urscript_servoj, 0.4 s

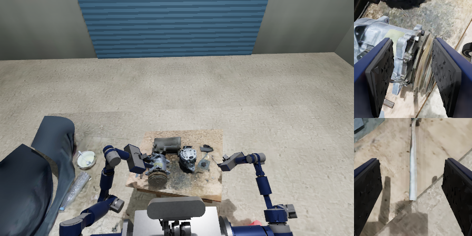R joints -73 58 87 -98 49 85 -26, 522 -341 57, 41 29 -86, 58 -82 0, 48. L joints -123 -97 114 -119 -36 119 16, 440 142 238, 20 -54 -82, -94 -34 0, 30. Camera -119 6 1230, 68 -3 -73, -5 -100 0
servoj([-1.2721, 1.0039, 1.5231, -1.7149, 0.8467, 1.4886, -0.4506]) # right
rq_move(114) # right
servoj([-2.1493, -1.6929, 1.9969, -2.0786, -0.6335, 2.0684, 0.2877]) # left
rq_move(166) # left

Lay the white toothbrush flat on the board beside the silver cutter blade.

servoj([-1.3007, 1.0106, 1.5164, -1.6823, 0.8420, 1.4367, -0.4869]) # right
rq_move(178) # right
rq_move(165) # left
